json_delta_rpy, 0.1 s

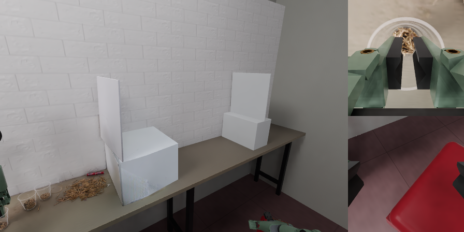R 739 -423 -144, 75 0 -66, 2 -100 2, 75. L 589 689 61, 1 1 -100, 61 -79 0, 10. Base. Camera 89 2 609, 96 1 -29, 1 -100 0

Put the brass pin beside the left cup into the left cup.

{"left": {"position": {"x": 0.4, "y": -0.8, "z": 22.0}, "rotation": {"roll": 0.1, "pitch": -0.1, "yaw": -0.1}}}
